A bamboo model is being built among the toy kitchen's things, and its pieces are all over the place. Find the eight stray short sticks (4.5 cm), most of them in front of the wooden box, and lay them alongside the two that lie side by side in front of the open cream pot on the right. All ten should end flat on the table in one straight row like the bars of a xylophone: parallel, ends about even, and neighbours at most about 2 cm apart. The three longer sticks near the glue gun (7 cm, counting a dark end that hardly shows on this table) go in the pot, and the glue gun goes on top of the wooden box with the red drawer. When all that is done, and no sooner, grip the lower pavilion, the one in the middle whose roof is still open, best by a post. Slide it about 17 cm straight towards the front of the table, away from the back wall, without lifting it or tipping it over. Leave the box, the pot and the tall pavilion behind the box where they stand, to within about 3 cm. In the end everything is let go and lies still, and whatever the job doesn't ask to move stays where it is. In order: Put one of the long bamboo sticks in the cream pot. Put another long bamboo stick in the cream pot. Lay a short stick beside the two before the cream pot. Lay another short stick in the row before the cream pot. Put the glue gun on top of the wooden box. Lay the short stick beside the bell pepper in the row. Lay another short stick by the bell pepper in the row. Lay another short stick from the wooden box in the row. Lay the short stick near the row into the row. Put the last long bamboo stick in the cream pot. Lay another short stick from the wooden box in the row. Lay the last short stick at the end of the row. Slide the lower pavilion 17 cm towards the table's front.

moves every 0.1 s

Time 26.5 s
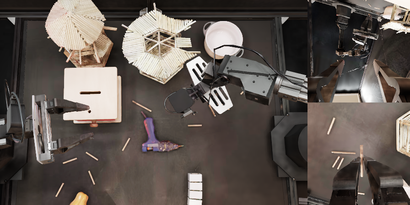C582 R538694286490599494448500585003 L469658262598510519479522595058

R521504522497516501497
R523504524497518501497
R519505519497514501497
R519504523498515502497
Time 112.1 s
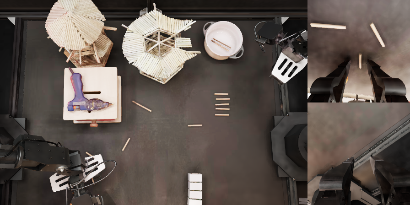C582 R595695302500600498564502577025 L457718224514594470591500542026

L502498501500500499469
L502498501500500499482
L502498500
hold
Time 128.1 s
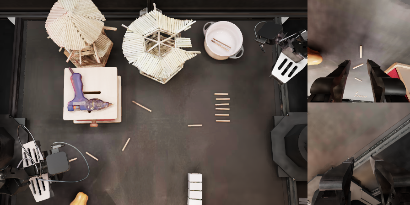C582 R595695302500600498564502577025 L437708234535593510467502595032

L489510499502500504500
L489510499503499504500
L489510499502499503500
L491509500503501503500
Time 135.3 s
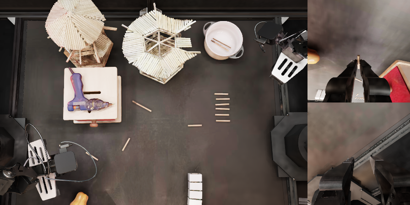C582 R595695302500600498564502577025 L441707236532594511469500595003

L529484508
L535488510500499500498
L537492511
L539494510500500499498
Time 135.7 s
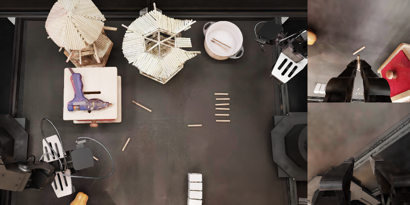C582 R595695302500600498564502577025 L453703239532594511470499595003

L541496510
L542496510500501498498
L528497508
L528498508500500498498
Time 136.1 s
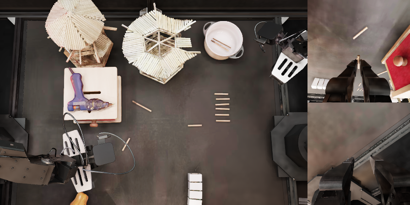C582 R595695302500600498564502577025 L465702242533594511471499596003

L534498508500501498498
L541498510500501498498
L528498508
L529497508499501497498
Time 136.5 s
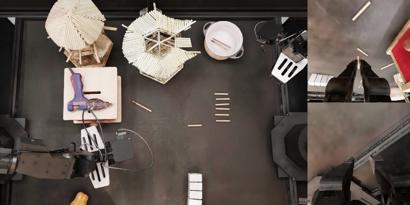C582 R595695302500600498564502577025 L476702244534593511474499596003

L534497508500502497498
L541497511500502496498
L529497508500501497498
L530496508500501496498
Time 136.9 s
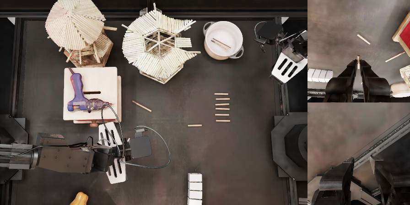C582 R595695302500600498564502577025 L487703247537592510477499597003

L535497509500502496498
L541497511500502496498
L529496509499500497498
L529496509499501497498
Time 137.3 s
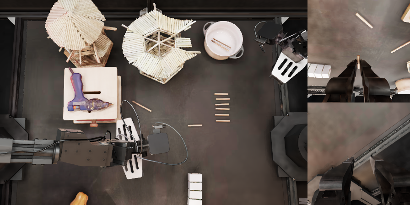C582 R595695302500600498564502577025 L499703249539592509480499598003

L535495509500502496498
L541495511500502495498
L529495509500501496498
L529495509500501496498
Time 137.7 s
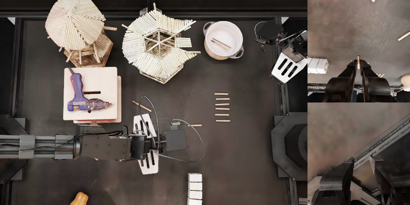C582 R595695302500600498564502577025 L510704252542590508484499599003

L535494510500501496498
L541494511500502496498
L530492509499501496498
L529493509499501496498
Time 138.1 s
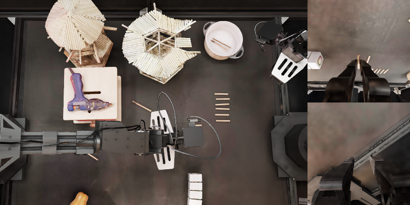C582 R595695302500600498564502577025 L521705254544589507487499599003

L535493510499501496498
L542494511500502495498
L529492509500501496498
L530491509500501495498
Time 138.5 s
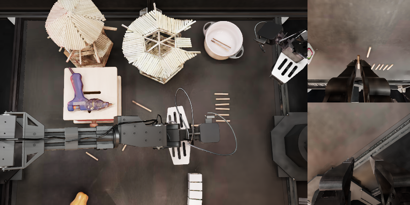C582 R595695302500600498564502577025 L532707257546588506490499600003

L536491510499502495498
L536492510499502495498
L535493511499502495498
L536492511499502494498
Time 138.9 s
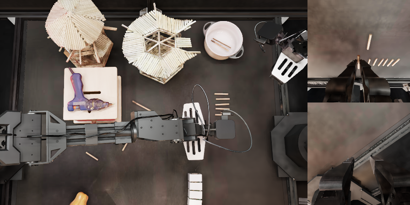C582 R595695302500600498564502577025 L544709260549587503494499600003

L526489508500501495498
L522488507500501495498
L523489506500502495498
L517487505499501495498
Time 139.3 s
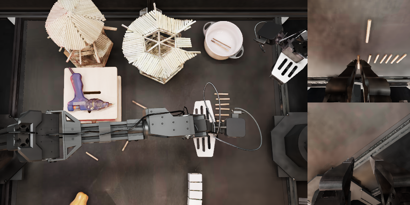C582 R595695302500600498564502577025 L551712261551586502497499600003

L515487506499500495498
L517487507499500495498
L513487505500500496498
L512487505500500497498
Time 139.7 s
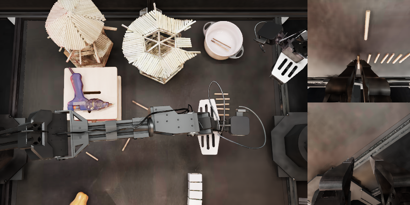C582 R595695302500600498564502577025 L554713262552586501498500600003

L512487505500500497498
L512487505500500496498
L509486505499499496498
L508485505499499496498
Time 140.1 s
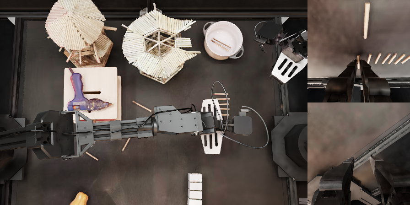C582 R595695302500600498564502577025 L557715262552585501499500600003

L508487504500499497498
L508488504500499497498
L507488504500499497498
L506486504500499496498
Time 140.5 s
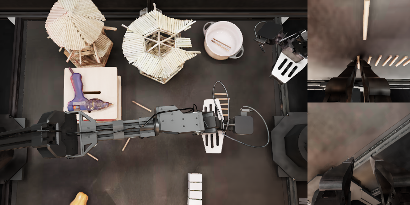C582 R595695302500600498564502577025 L558717263552586501499499600003

L505484504500499496498
L504483504500499497498
L503484503
L503484503499499497498
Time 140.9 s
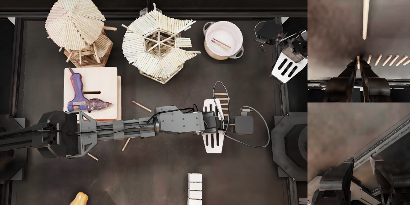C582 R595695302500600498564502577025 L558717263552585501499499600003

L504483503499499497498
L503484503500499497498
L502485502
L503486501
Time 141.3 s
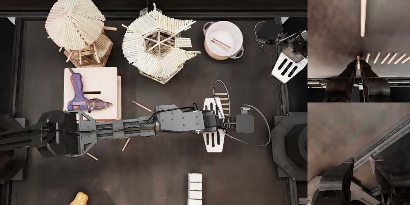C582 R595695302500600498564502577025 L559715264553584502498499600003

L502489500
L500494500
L500496500
hold
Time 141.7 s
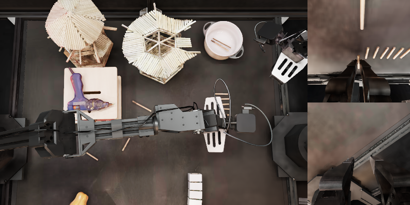C582 R595695302500600498564502577025 L559713264555584502498499600003

hold
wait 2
L500503500
L500507500
L499508500
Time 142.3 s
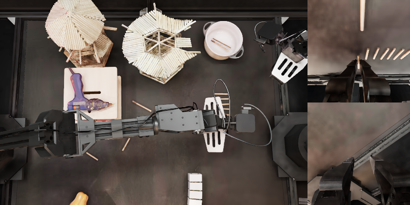C582 R595695302500600498564502577025 L559714264555584502498499600003

L499509500
L499508500
L499509500
L499509500
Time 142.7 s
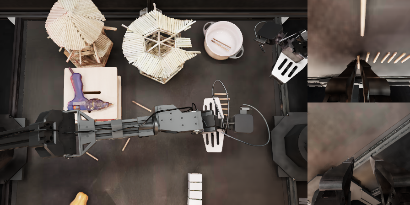C582 R595695302500600498564502577025 L559716264555584502498499600003

L500509500
L499510500
L499512500
L498511500
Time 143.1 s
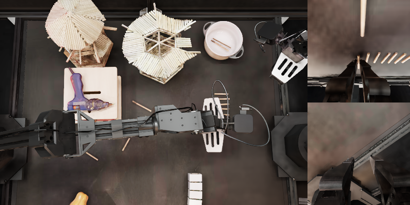C582 R595695302500600498564502577025 L559716264556583502498499600003

L498511500
L498510500
L498510500
L498510500
L498509500
L498509500
L499508501
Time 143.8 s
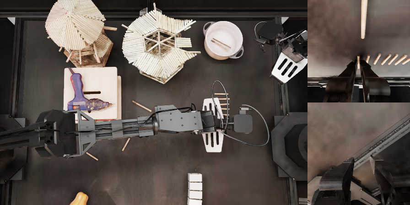C582 R595695302500600498564502577025 L559717264555583502498499600003

L499506501
L500500500500500500498
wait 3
L500500500500500500514
L500500500500500500507
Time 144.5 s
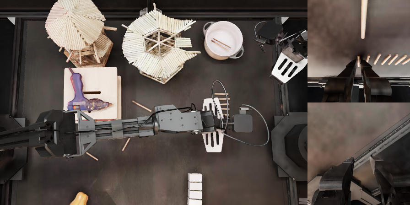C582 R595695302500600498564502577025 L559717264555583502498500600009

hold
hold
hold
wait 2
L500490500
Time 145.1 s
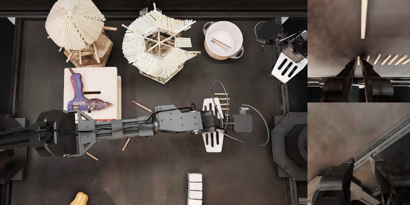C582 R595695302500600498564502577025 L559717264555583502498500600009

L500480500
L491469499
L485457499
L486455499500500497500
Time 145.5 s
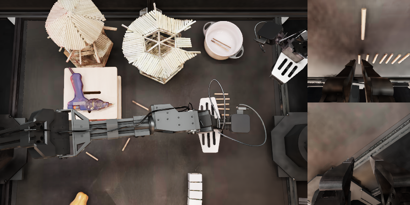C582 R595695302500600498564502577025 L554712263553585501498500600009

L479461498500500497524
L470468497500500498524
L465468496501500498514
L476473497
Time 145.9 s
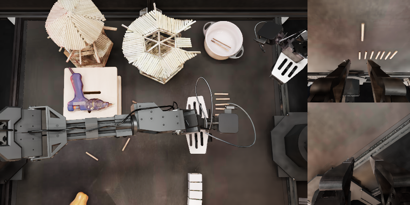C582 R595695302500600498564502577025 L544705263553585502497500600032

L476475496500500499500
L470477494
L464474494500500500500
L475478495
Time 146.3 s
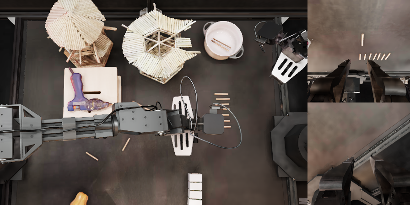C582 R595695302500600498564502577025 L534700262552586502497499600032

L474479495
L468481495500500500500
L463477494500500501500
L474483495
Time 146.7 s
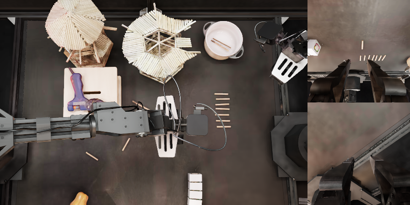C582 R595695302500600498564502577025 L523695261550586502497499600032

L473483495500500501500
L467485494500500502500
L462482493500500502500
L473486494
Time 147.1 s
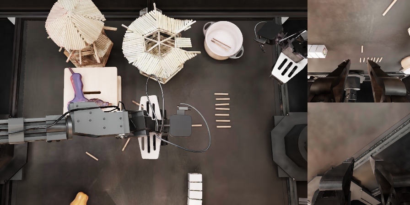C582 R595695302500600498564502577025 L512690260548587502497499600032

R495499497 L472488494500500502500
R491498494 L467488493499500504500
R487497491 L461485492499500504500
R489497493 L472488493
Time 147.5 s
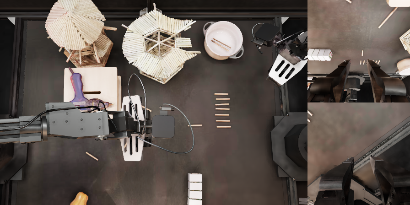C582 R592694301500600497564502577025 L501685259545589502497499600032

R484500490500497501500 L471490493500501503500
R477502486500497501500 L466490493500501504500
R471503482501496500500 L461487493500500504500
R479503486500497500500 L473492494
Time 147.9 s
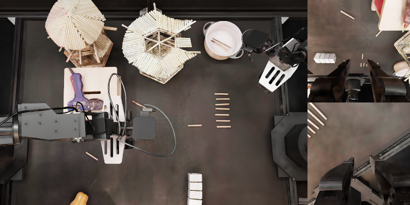C582 R585694296500600498562502579025 L490681258543590502497499600032

R478505485500495500500 L472493493500500503500
R474507482499495500500 L466493493500501504500
R466508478500493500500 L461490493500501505500
R476506483500494500500 L472494495500500504500
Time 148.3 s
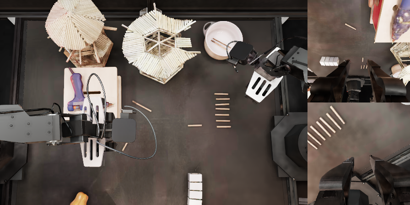C582 R576696290500600498557502582025 L479677256540592502497499600032

R476506484500493500500 L472494494500500504500
R473507483500492500500 L467494494500500505500
R466507480500490500500 L461491493499501505500
R474504486501493500500 L472495494499501504500
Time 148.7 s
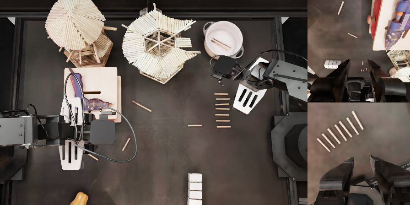C582 R568699284501600497549502587025 L468673255537593502496499600032

R474504486501492501500 L472495495499500504500
R471506485501491501500 L467495495500500505500
R464507481500489501500 L460493494500500506500
R473504486500492501500 L472497495500500505500
